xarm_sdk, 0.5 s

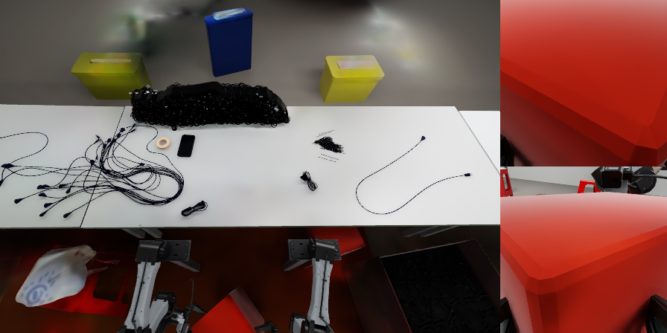R -331 -75 -206, 0 100 -7, 99 0 13, 84. L -270 168 -229, -26 -95 -17, -95 28 -10, 84. Camera -158 -21 970, 50 -2 -87, -1 -100 2
right.set_servo_cartesian([-330.8, -74.7, -205.7, 118.1, -81.7, 151.9])
right.set_gripper_position(724)
left.set_servo_cartesian([-269.6, 168.1, -229.3, -148.6, -78.5, -137.2])
left.set_gripper_position(724)

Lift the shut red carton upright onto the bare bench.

right.set_servo_cartesian([-296.3, -51.5, -136.6, 112.4, -84.2, 149.4])
right.set_gripper_position(684)
left.set_servo_cartesian([-252.5, 154.3, -141.6, -154.1, -83.7, -125.4])
left.set_gripper_position(691)
